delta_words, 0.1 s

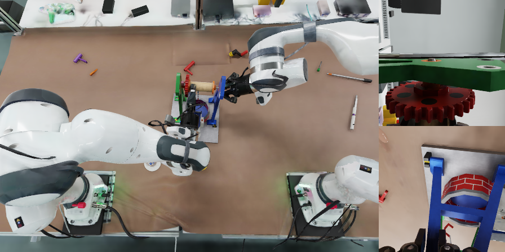R 123 748 422, -61 76 23, -10 21 -97, 16. L 0 690 404, 12 -17 98, -2 -99 -17, 36. Camera 930, -3 94 33, 100 3 0

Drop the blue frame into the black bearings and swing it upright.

R left 11 down 2 away 3 tipnear 1 ccw 1 close 16 L right 0 tipaway 0 close 36
